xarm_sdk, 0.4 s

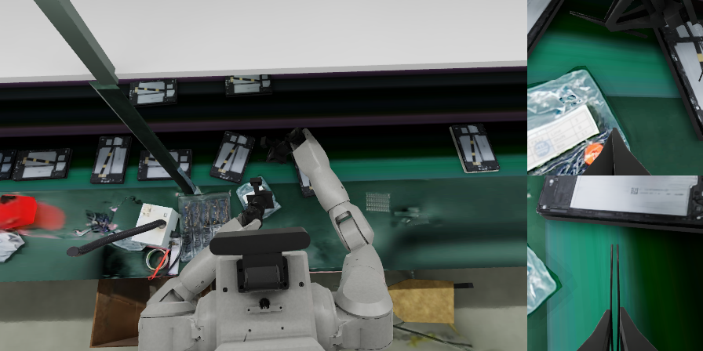R 632 -55 59, -5 61 -79, 97 -16 -19, 7. L 467 -26 102, 71 -26 -66, -10 -96 27, 0. Camera 54 -10 1296, 38 -1 -93, -7 -100 -2
right.set_servo_cartesian([631.7, -55.4, 58.6, -166.5, -35.4, 72.5])
right.set_gripper_position(69)
left.set_servo_cartesian([466.8, -26.1, 102.4, 157.8, -44.8, 10.1])
left.set_gripper_position(0)

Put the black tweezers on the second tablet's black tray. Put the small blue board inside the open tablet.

right.set_servo_cartesian([712.5, 101.5, 38.6, -175.0, -31.7, 81.8])
right.set_gripper_position(0)
left.set_servo_cartesian([427.5, 83.3, 62.5, 163.0, -37.7, 18.0])
